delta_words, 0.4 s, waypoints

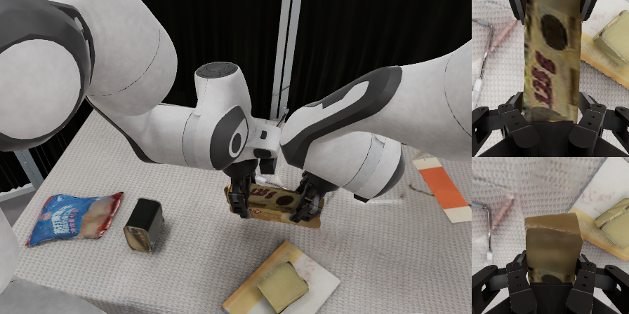R 130 699 527, -34 94 7, -21 0 -98, 53. L 27 708 548, 18 98 -4, -20 -1 -98, 69. Camera 819, 0 72 69, 100 0 0

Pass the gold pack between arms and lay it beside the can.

R away 1 tipaway 0 close 40 L up 2 near 1 cw 1 close 54
